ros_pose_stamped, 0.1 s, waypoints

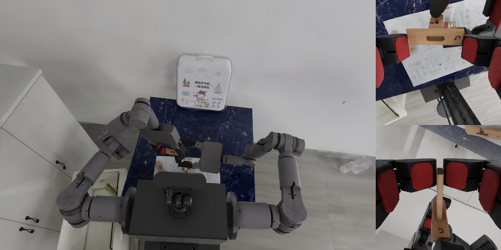R 405 69 133, 19 97 -18, -91 10 -41, 1. L 351 71 214, -4 -22 -97, -31 -92 22, 70. Camera -156 -29 1333, 54 2 -84, 4 -100 1
right_pose: {position: {x: 0.4051, y: 0.0689, z: 0.1330}, orientation: {x: -0.603, y: 0.476, z: 0.294, w: 0.568}}
right_gripper: {position: 0.0014}
left_pose: {position: {x: 0.3507, y: 0.0712, z: 0.2139}, orientation: {x: 0.981, y: -0.158, z: 0.001, w: 0.114}}
left_gripper: {position: 0.0696}

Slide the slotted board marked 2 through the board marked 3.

right_pose: {position: {x: 0.4043, y: 0.0690, z: 0.1328}, orientation: {x: -0.605, y: 0.474, z: 0.292, w: 0.570}}
right_gripper: {position: 0.0000}
left_pose: {position: {x: 0.3514, y: 0.0713, z: 0.2124}, orientation: {x: 0.980, y: -0.159, z: 0.001, w: 0.116}}
left_gripper: {position: 0.0580}
